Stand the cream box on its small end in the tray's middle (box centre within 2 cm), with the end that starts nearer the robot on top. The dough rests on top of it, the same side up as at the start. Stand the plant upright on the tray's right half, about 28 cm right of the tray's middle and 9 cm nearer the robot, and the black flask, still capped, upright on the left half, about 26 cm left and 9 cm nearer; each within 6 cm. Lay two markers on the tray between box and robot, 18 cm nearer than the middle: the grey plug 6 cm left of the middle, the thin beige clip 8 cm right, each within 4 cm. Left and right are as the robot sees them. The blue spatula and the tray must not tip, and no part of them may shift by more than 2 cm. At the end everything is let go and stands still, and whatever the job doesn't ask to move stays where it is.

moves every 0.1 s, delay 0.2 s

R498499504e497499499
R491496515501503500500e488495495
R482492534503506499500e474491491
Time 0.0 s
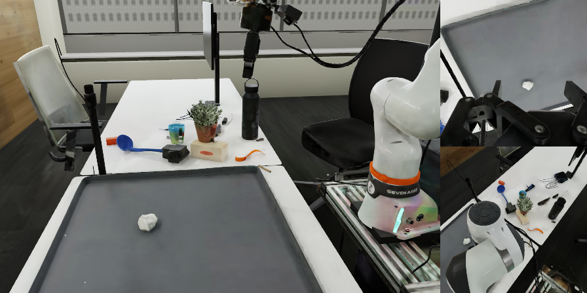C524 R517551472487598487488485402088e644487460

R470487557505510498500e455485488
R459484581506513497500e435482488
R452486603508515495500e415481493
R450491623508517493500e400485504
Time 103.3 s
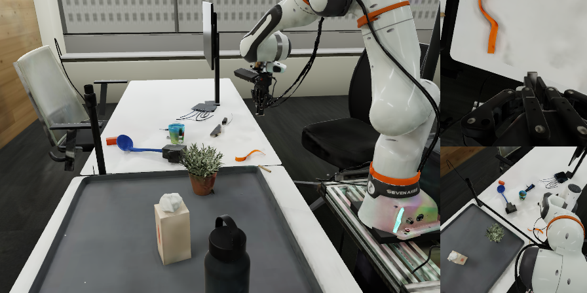C524 R542615596497600498458501591013e582498496

R501501505502501497490
R499501505
R499501505
R499501505
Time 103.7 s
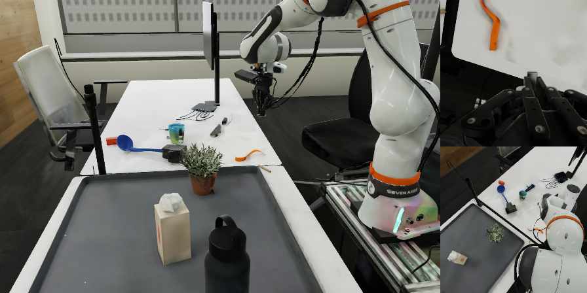C524 R543615596500600499459501591013e582498495

R499501505
R499501505
R499501505
R498501504
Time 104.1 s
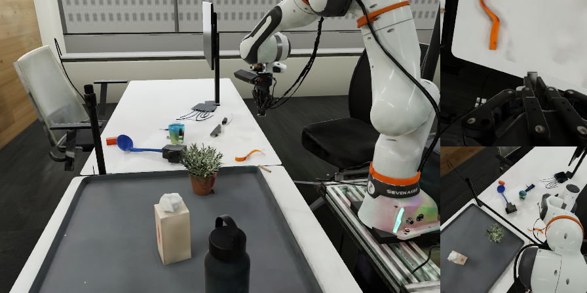C524 R543615596501600499459501591013e582498495

R499501502
hold
hold
hold
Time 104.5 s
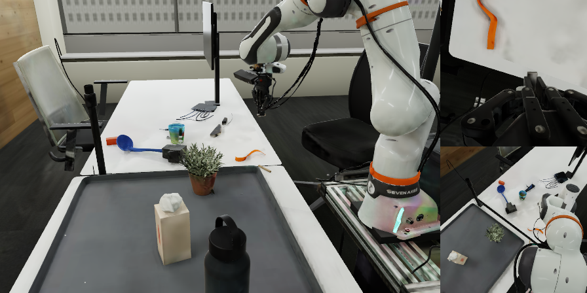C524 R543616597501600500459501591013e581499496

hold
R487498489499497501490e500497495
R452495457498490503490e499491483
R406489406496479505490e499482464
R416488411496481505490e501482466
R396479359494472506490e509472448
R438481393496480504490e515476460
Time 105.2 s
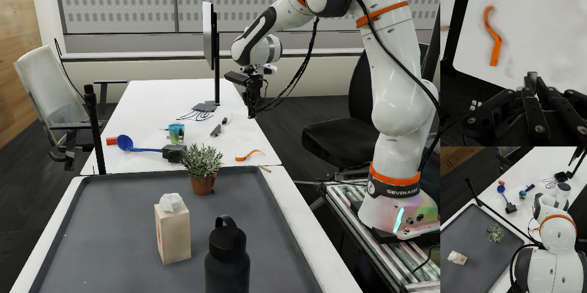C524 R528616586499600498450501587013e580498492

R429473338495470504490e526469445
R459478377496477503490e526475458
R455472316496465502490e538470443
R479478363498474501490e534477458
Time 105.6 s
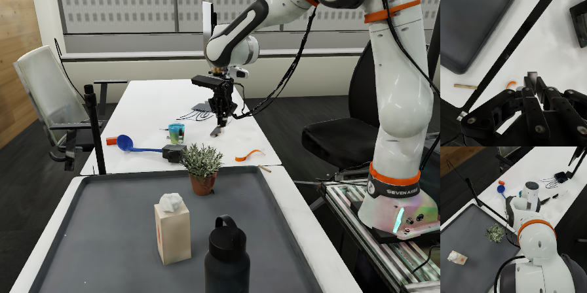C524 R498612549496600492429502571013e579493480

R490473309499463501490e550474447
R506479363500473501490e544480462
R527476321501463501490e561479456
R532482373502473501490e551484469
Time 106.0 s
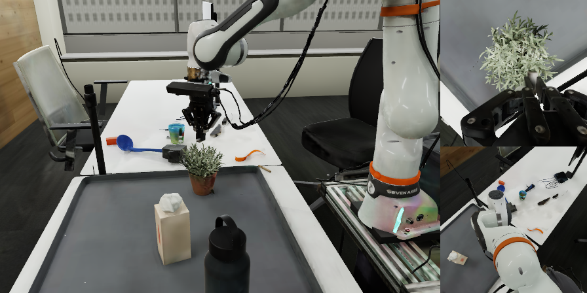C524 R484606501497599488411503545013e585487467

R556483347505464501490e566485467
R550488401505475501490e554489478
R570490387507468502490e565492479
R584493392509466503490e571494484
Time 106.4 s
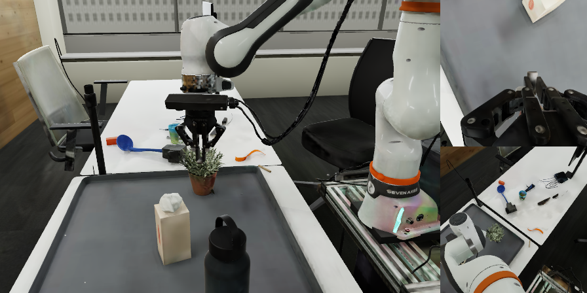C524 R491600449501599490400502509013e598483456

R570496423507474503490e559497489
R569497439508477503490e558499494
R552498469506484503490e547500498
R534500488504490503490e533501500
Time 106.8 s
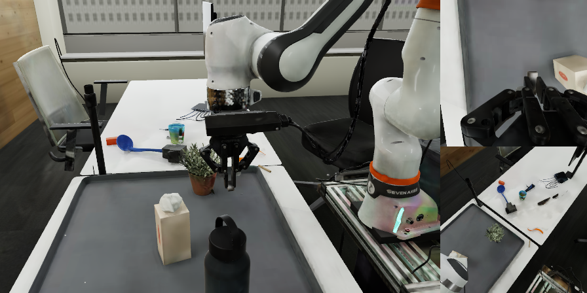C524 R508599420503600495402502482013e610481452

R521501500503495502490
R511501506502498501490
R507501507
R506501506
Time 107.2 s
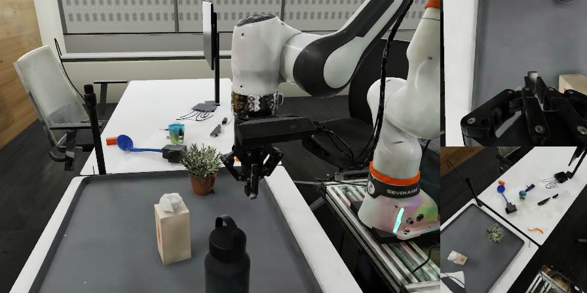C524 R517598414501600499404501472013e618481451

R506501506
R506501505
R504500504
R502499502
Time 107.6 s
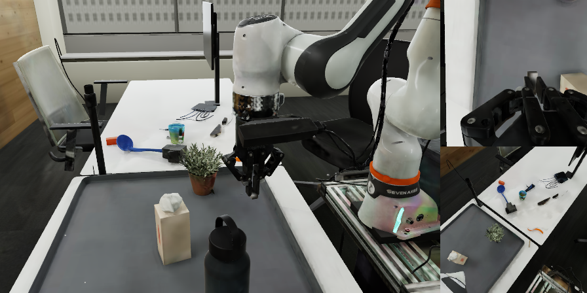C524 R518599414501600500404501472013e619481451

hold
hold
hold
hold
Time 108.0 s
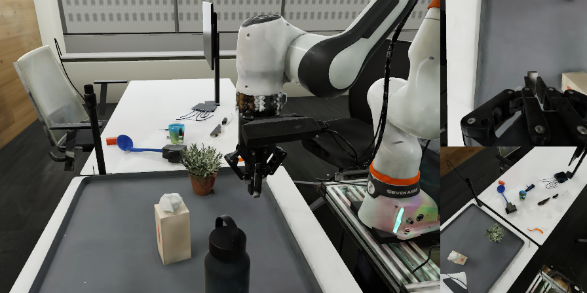C524 R519599415501600500404501472013e620481451

hold
hold
R500516500
R500531499
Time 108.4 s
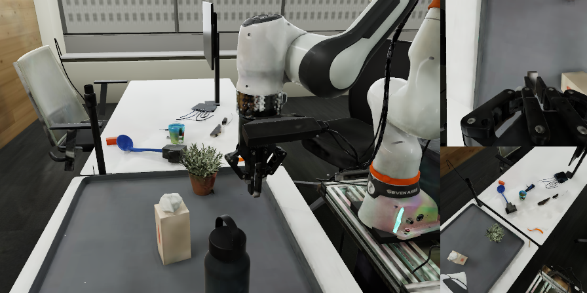C524 R518598415500600500404500471013e620481451

R500532499
R500540499
R498544499
R498548498
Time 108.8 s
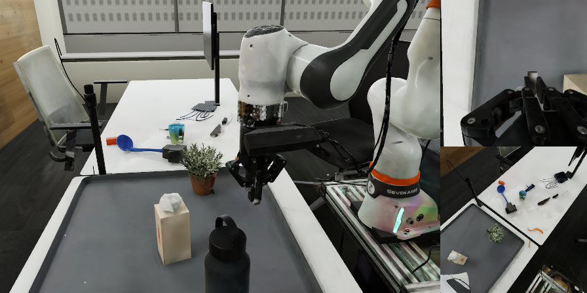C524 R519606415499600500404500471013e617481450

R498552498
R498554497
R498554496
R498555496
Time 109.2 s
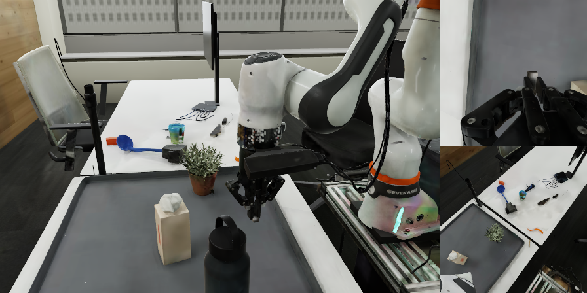C524 R519617416499600500405499469013e609482450

R498556496
R499552496
R499546496499503499490
R498541496499503499490
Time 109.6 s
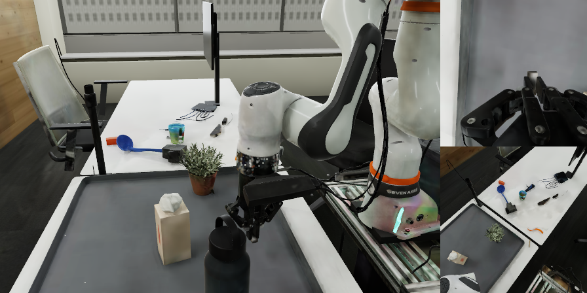C524 R519633416499600501405499469013e594484449

R497534497500503499490
R497530498500503499490
R496521498500503499490
R495514497
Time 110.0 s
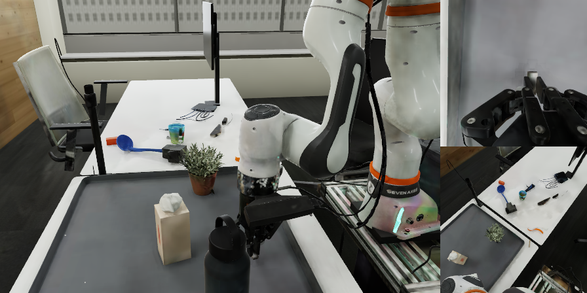C524 R520642416499600500405499469013e584487449

R495508496500503499528
R495505496500502499528
R495504497501502499527
R496504497501502499518
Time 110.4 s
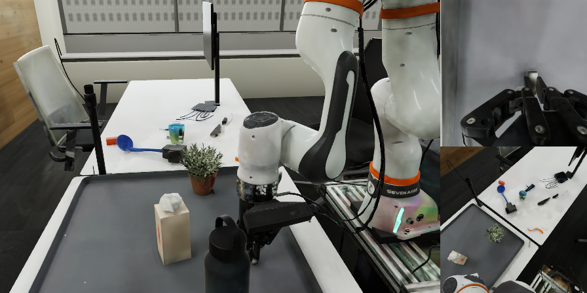C524 R520645416500600500405499469018e580489449

R497504498501502499509
R499504499
R500503500
hold
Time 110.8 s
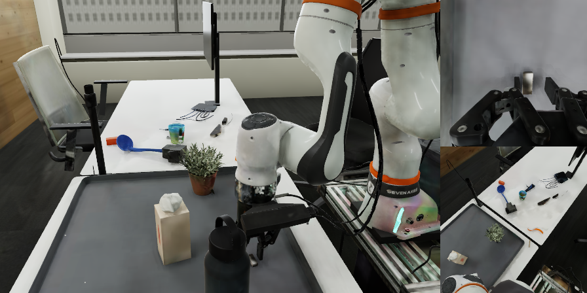C524 R518646415500600500404499471041e579490448

hold
R501498502
R501498501
R501498501
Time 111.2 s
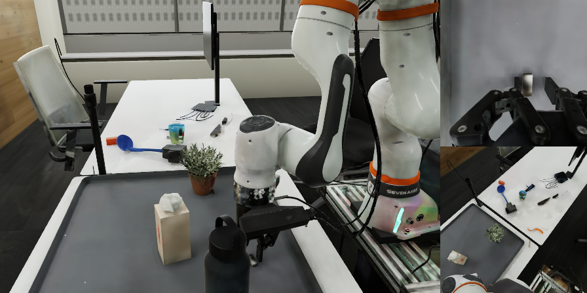C524 R518647415500600500404500471041e578490448

R501485501
R501473501
R501464502
R502459503
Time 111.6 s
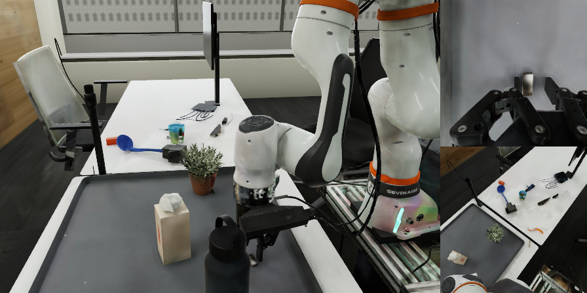C524 R518646415501600501404501471041e580489448

R504461511499499501494
R507465518499499501494
R510473527
R513479530
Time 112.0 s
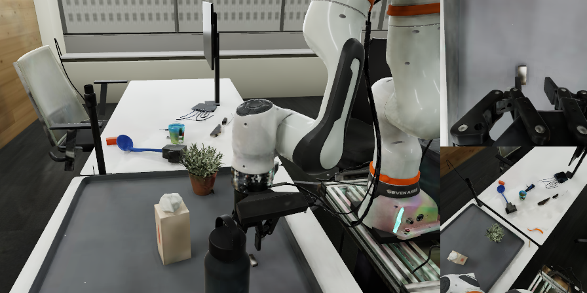C524 R517637415501600501404501472036e587486449

R513484529
R512488524
R510490521
R509492518
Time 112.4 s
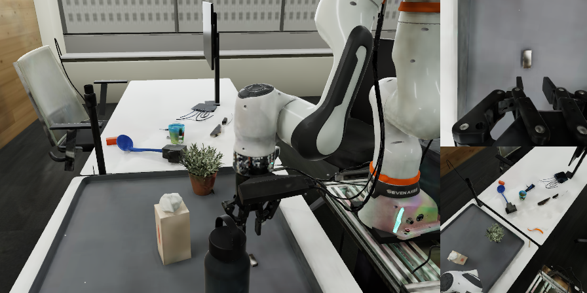C524 R518631422501600501404501472034e595484450

R508493516
R508493515
R508493515
R508493515
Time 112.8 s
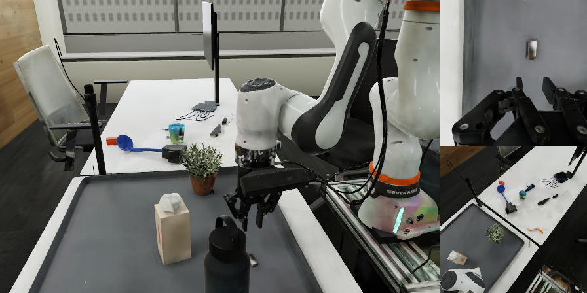C524 R519629426500600501404501472034e599483450

R507493514
R506494511
R506496508
R506497506
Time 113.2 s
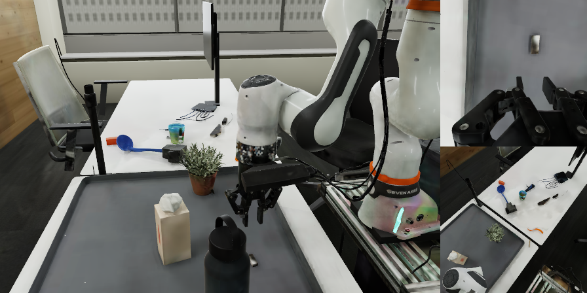C524 R520628428500600501404501472034e601482451

R506498505
R506498505
R504498505
R503498503
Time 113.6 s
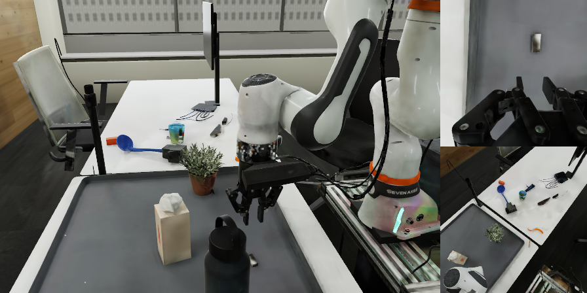C524 R521628429501600501404501472034e602482451

R501498501
hold
R500500498
R499501498
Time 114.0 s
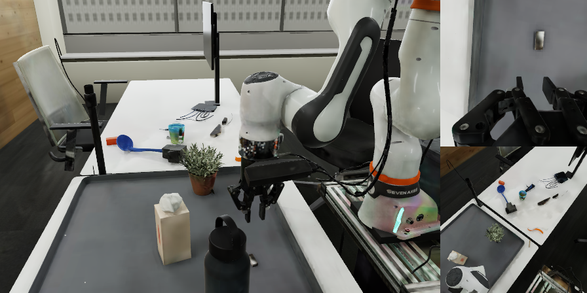C524 R521627430500600500404500471034e604482451

R499501499
hold
hold
R499501499
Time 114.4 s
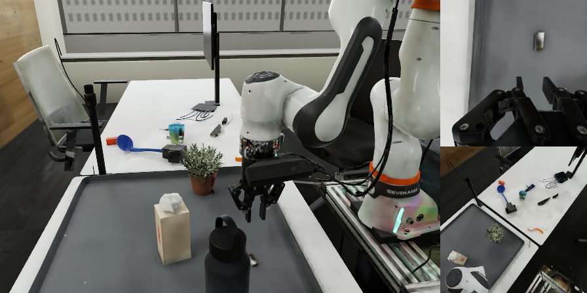C524 R522627430500600500404500471034e604482451

R499501499
R499501499
R499501499
R499501499
R499501499
R499501499
R499501499
R499501499
R499501499
R499501499
R498501501e497500500
R495502508e495501501
R491502519500498500500e492501503
R486503533499497500500e489501505
R482504547499495500500e486502507
R479505561499494500500e482502510
R480507571499493500500e480503513
R482508580499492500500e478503516
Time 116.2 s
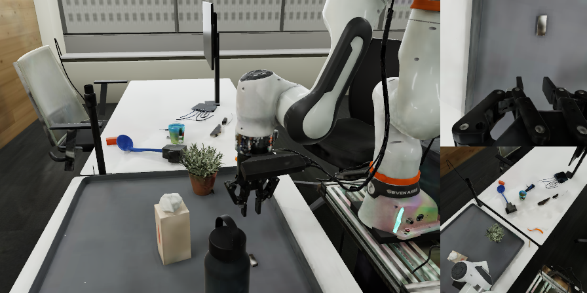C524 R518628441500600500405500469034e602482452

R487509588499491500500e478504519
R493509595499490500500e479504522
R500510600500490500500e481505524
R508510603500489500500e483505525
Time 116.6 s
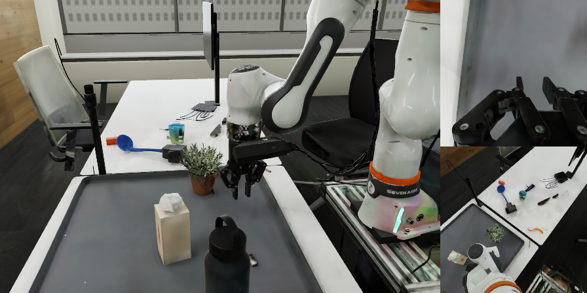C524 R515630466500600498407499462034e597483457

R516510603501489500500e485506526
R524510601501489501500e488506527
R530510597501490501500e490506528
R536510591501490500500e493506528
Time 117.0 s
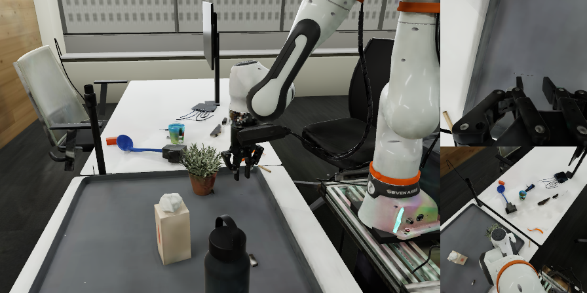C524 R518632494500600498410499456034e594484464

R539509583501491500500e496506527
R539508573501491500500e498505526
R536507561501492500500e499505523
R532506549501493500500e500504519
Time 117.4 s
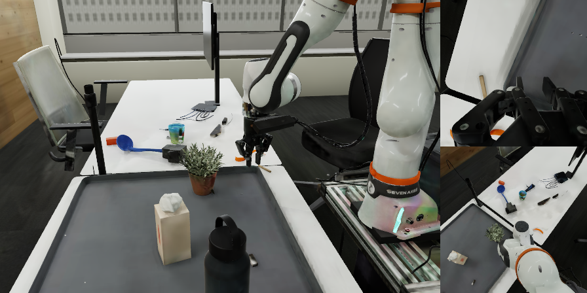C524 R530635521500600499414499449034e592485471

R525504537501493500500e500503514
R516503525501495500500e500502509
R507501515501496500500e499501505
R502500508501497500500
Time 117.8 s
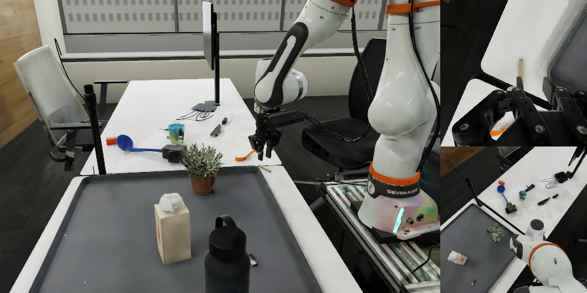C524 R542637536500600499417500444034e593486477

R500499505
R500499505
R500499505
R500499505
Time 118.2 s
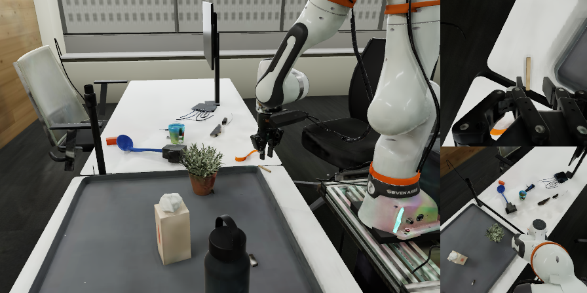C524 R542637537500600499417500444034e593487478

R500499504
R500500503
hold
hold
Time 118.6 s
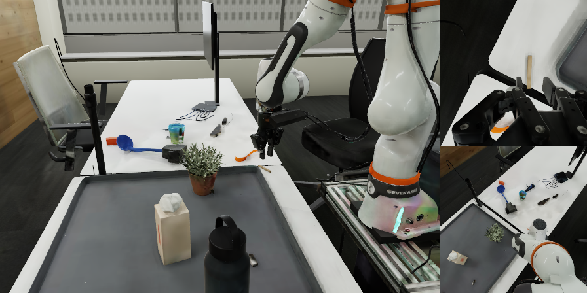C524 R542637538500600499418500443034e593487478

hold
hold
hold
hold
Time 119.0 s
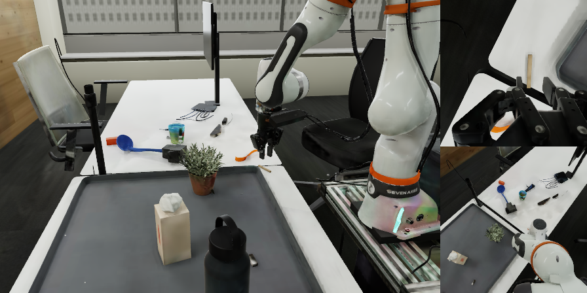C524 R542637538500600500418500442034e592487478

R500508499
R499515498
R499518497
R499520497
R499518497
R499515498
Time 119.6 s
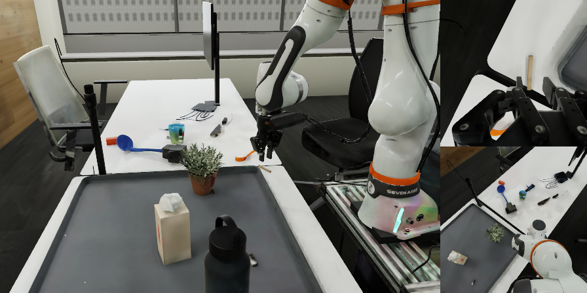C524 R542641538500600500419500442034e590488480

R498513499
R498509499
R497508499
R497508499
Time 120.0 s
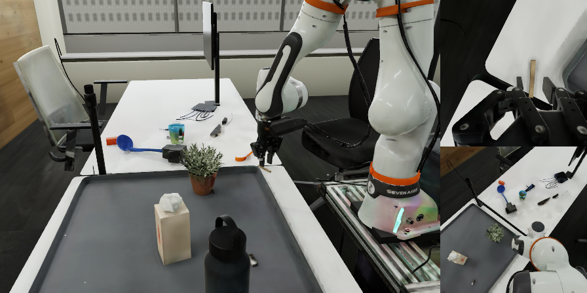C524 R542645538501600500419501442034e588490483

R497509499
R497507498
R497505498
R497502498
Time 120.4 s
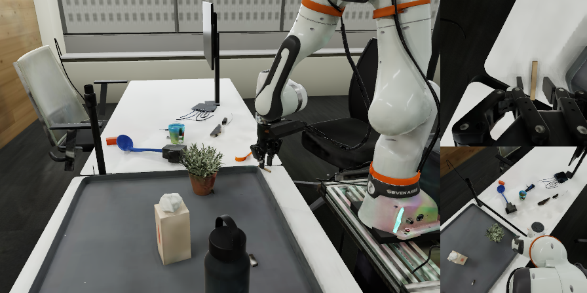C524 R542647538501600500419501442034e586491484

R497500498
R497499497
R498499497
R498500497
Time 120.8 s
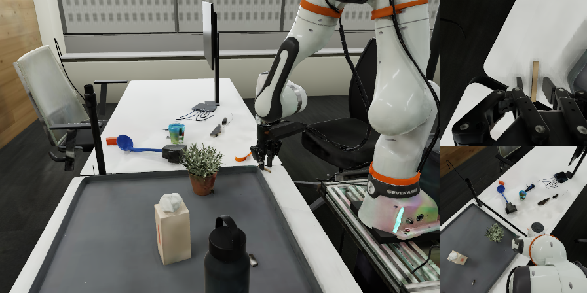C524 R542648538501600500419501442034e585492485

R498500498
hold
hold
hold
hold
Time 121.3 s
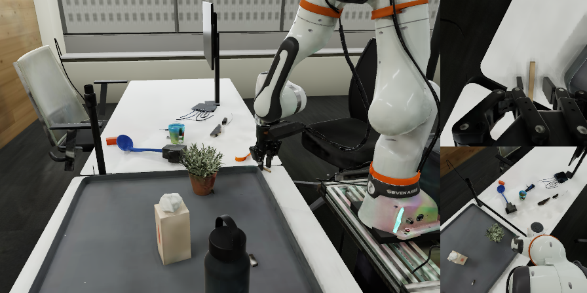C524 R541648538500600500419500442034e585492485

hold
hold
hold
hold
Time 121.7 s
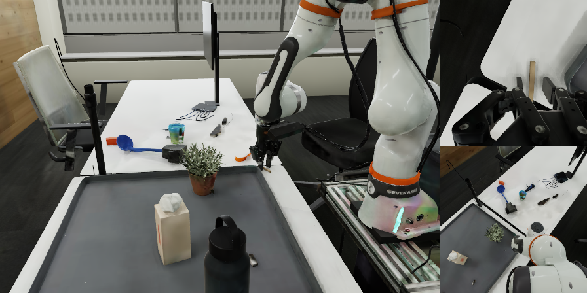C524 R541648538500600500418500443034e585492485

hold
R500500499500500500466
R500500499500500500466
R501499499500500500469
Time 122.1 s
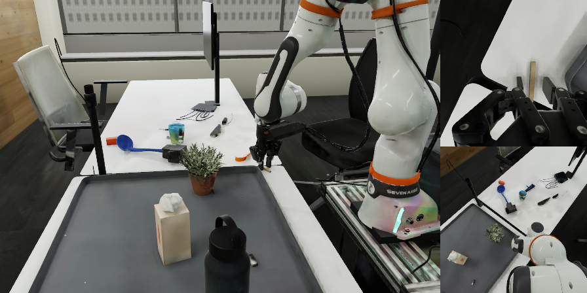C524 R541648538500600500418500442033e586492485

R501500500500500500479
R501500500500500500488
R501500500500500500495
R501500500500500500495
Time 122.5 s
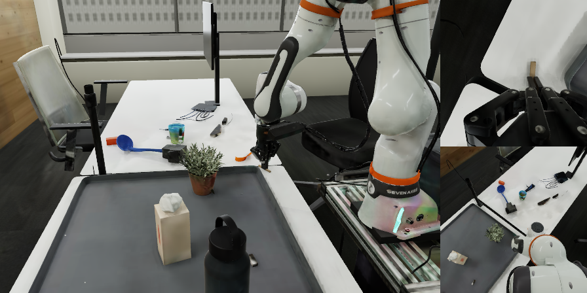C524 R541648538500600500418500442006e586491485

R501500499500500500495
R501500499
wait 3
R501486499
R501473499
R501462499
R502454498
R504451497
R506452496
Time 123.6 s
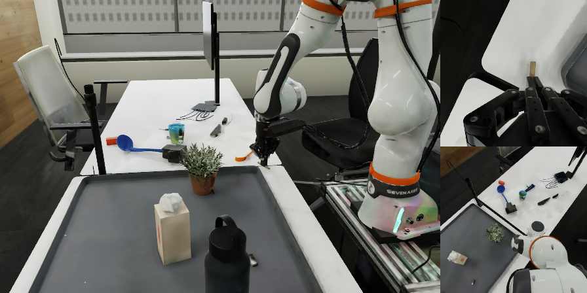C524 R540644539499600500418500442006e588490483

R508465496
R509477496
R509488496
R509494497
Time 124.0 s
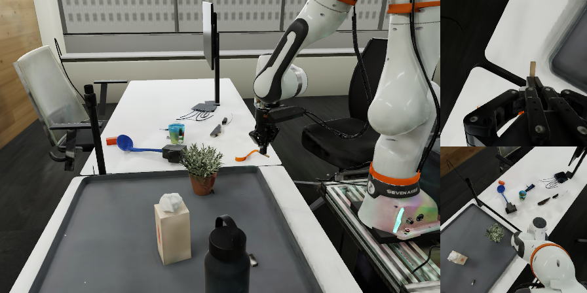C524 R539632539498600500418498442006e594486476

R508496498
R507496499
R505495500
R503495500
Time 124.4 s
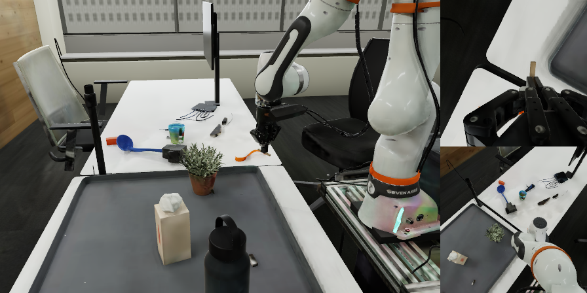C524 R540631538499600500419499442006e596485474

R500496499
R499498499
hold
R499502499
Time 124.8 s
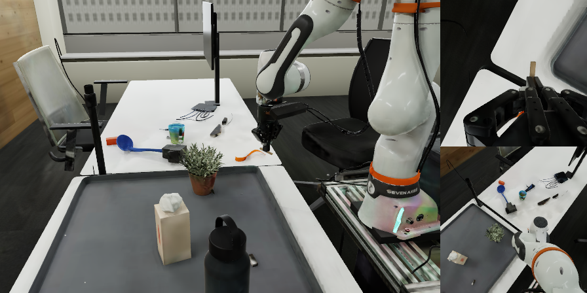C524 R542630538500600500418500442006e597485473

R499502499
R499502499
hold
hold
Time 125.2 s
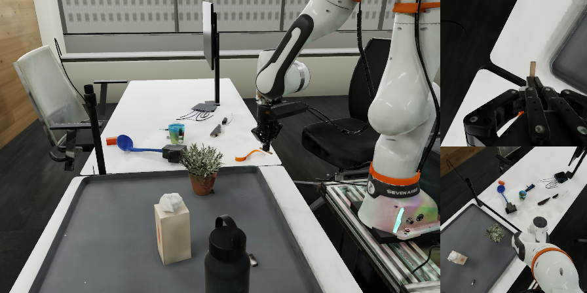C524 R542630538500600500418500442006e597485473

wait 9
R491503491500496500495e497501500
R469507464501484500495e491501495
R442513423501469500495e484502488
R422519375501452500495e477503480
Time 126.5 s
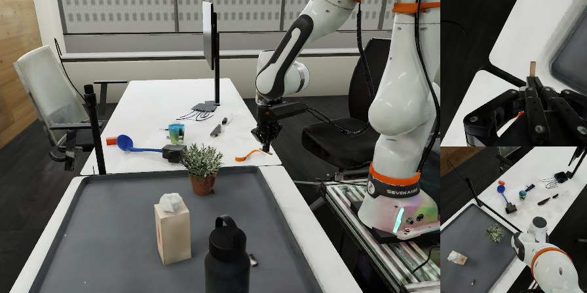C524 R541630536501600500419500441006e596485473

R439516396501461500495e482502483
R448517373500455500495e482502478
R463517361500450501495e484502475
R477513395500460501495e489502481
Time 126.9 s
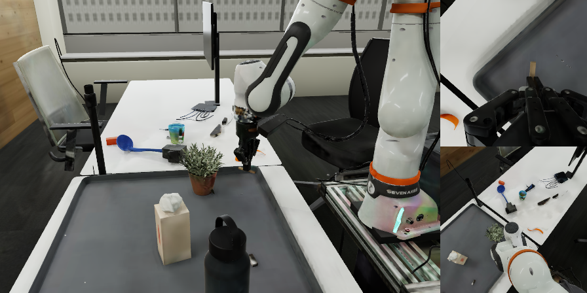C524 R519635501502600500452501413006e590485467

R487513383500458502495e490502478
R499511395499461502495e493502480
R504509414499467502495e495501484
R504505446499478502495e498501490
